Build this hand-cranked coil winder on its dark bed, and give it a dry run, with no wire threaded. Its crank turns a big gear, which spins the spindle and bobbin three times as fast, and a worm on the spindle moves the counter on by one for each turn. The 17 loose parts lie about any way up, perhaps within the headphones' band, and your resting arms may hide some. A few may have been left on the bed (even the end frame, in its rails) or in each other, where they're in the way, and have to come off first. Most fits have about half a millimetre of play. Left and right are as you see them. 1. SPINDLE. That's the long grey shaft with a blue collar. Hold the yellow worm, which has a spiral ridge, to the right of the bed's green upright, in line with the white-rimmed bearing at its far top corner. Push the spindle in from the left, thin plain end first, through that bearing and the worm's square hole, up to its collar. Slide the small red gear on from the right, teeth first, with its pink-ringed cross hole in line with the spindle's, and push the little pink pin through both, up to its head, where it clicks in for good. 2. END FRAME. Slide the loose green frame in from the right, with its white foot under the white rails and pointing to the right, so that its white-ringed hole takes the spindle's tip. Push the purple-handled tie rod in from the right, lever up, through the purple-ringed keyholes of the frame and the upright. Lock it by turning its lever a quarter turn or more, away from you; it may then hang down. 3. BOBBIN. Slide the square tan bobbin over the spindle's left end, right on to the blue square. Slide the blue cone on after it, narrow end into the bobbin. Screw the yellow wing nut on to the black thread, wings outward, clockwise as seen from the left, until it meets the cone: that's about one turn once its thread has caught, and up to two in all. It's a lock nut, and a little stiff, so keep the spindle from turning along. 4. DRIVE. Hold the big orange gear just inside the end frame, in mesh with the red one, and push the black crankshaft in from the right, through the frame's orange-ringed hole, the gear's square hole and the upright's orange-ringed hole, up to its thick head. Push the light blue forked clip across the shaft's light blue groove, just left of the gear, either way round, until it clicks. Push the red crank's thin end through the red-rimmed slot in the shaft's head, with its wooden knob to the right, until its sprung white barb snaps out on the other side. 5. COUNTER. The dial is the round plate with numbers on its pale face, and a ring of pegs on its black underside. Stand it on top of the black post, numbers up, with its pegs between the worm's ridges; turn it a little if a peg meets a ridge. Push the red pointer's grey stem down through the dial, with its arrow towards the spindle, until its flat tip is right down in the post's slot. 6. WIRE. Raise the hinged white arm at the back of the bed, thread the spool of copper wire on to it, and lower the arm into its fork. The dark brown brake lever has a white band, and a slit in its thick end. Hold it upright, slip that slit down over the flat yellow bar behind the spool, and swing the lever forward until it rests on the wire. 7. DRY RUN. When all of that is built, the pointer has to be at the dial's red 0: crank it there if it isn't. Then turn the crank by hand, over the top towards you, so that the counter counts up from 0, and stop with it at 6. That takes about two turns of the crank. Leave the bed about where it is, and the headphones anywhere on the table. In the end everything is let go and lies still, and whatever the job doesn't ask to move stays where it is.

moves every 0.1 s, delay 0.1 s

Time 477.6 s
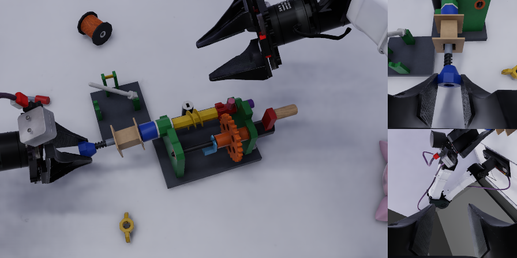C562 R511610336408537487538581455045 L466655322590527533533503406030

L499499506
L500497506
L500496506
L501494505
L501494504
L501494503
L502495502
L503497501
L503499500
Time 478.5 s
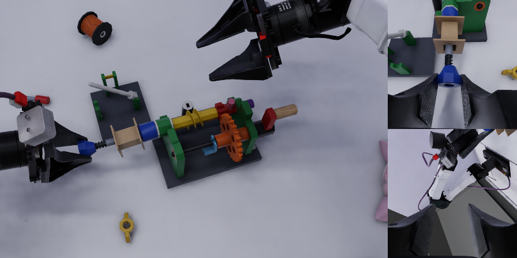C562 R511610336408537487538581455045 L466654322590527533533504406030

L503500499
L504502500
L504503501
L503504502
L503504503
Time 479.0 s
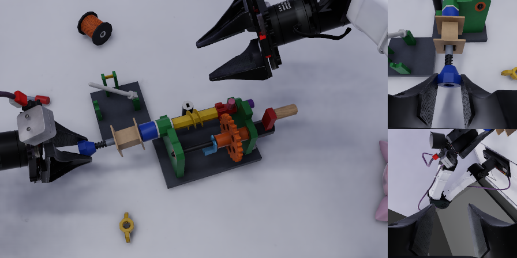C562 R511610336408537487538581455045 L466654322590527534534503406030

L503503505
L503503506
L503501507
L503500507
L503498506
L504497505
L504498504
L504498504
L504499504
L504499504
L504499504
L504499504
L504499504
L504499504
